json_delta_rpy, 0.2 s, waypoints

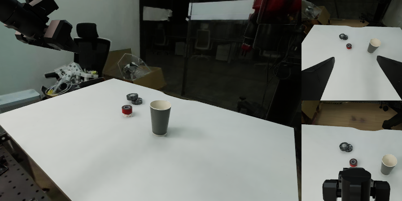R 350 10 361, 78 3 -62, 4 -100 0, 86. Camera 78 -471 432, 75 51 -43, 57 -82 1

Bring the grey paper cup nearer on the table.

{"arm": {"position": {"x": 2.3, "y": -0.7, "z": -0.3}}}
